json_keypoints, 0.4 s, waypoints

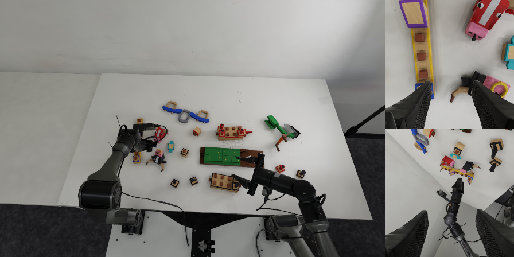R 169 -113 259, 45 77 -44, -85 23 -47, 60. L 303 287 87, 20 -1 -98, 5 -100 2, 50. Camera -81 34 996, 48 3 -88, 4 -100 -1
{"right": {"points": [114.5, -206.1, 311.8, 202.6, -122.3, 277.2, 134.6, -104.1, 240.0]}, "left": {"points": [278.9, 288.4, 204.7, 304.9, 252.3, 87.9, 301.3, 322.5, 86.5]}}

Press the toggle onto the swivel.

{"right": {"points": [114.7, -205.9, 311.8, 203.0, -122.2, 277.4, 134.7, -103.7, 240.0]}, "left": {"points": [319.3, 195.2, 197.4, 337.5, 159.0, 79.2, 340.3, 228.0, 78.7]}}
